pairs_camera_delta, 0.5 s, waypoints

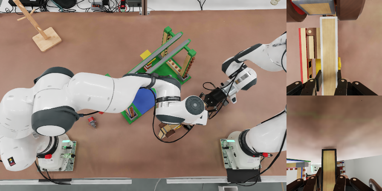R 321 88 1011, -76 63 19, 55 76 -34, 32. L 200 140 931, 6 32 95, 55 78 -30, 32. Camera 1036, -1 -35 -94

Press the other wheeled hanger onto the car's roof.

R: position x=-2 y=+1 z=-1 rotation rx=+1.0 ry=-0.6 rz=+0.4 grip=-32 | L: position x=+0 y=+0 z=+0 grip=-32
